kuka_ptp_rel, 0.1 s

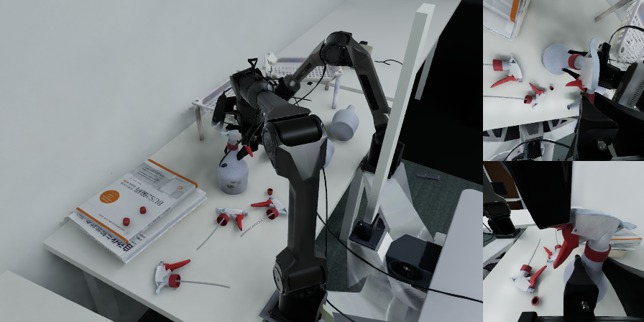R joints 15 121 -61 -86 -67 35, 342 -1 121, 6 96 -28, 100 -6 1, 35. L joints -39 99 -84 -13 58 -53, 288 -6 201, 18 -37 -91, 27 -87 41, 15. Camera -174 795 834, 41 -67 -62, -85 -52 0

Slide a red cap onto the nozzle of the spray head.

R: GRIP(0.0)
L: PTP_REL {A1 -1.06, A2 -0.54, A3 0.92, A4 2.72, A5 -1.71, A6 -1.62}
L: GRIP(7.2)
